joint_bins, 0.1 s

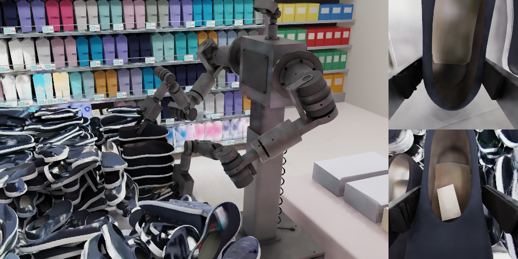R joints 141 -96 -102 -87 -18 109 18, 570 -161 393, 58 1 -81, 0 -100 0, 67. L joints 32 81 10 -71 -55 69 -91, 438 86 89, 12 -9 -99, 1 -100 10, 57. Camera 943 1675 1068, -32 -88 -34, -94 34 0

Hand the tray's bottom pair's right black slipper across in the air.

129 128 128 128 128 129 128 172 126 127 126 127 124 130 130 43
